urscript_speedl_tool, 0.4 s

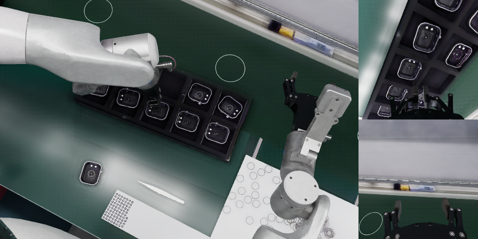R 271 772 300, 30 29 91, 95 1 -32, 71. L -52 868 317, 11 99 8, -12 -7 99, 8. Camera 953, 0 96 28, 100 0 0

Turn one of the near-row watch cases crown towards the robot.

speedl(in_tool([0.000, 0.000, 0.000, 0.00, 0.00, 0.00]), a=5) # right
rq_move(0) # right
speedl(in_tool([-0.006, -0.029, 0.028, 0.18, 0.11, 0.66]), a=5) # left
rq_move(229) # left
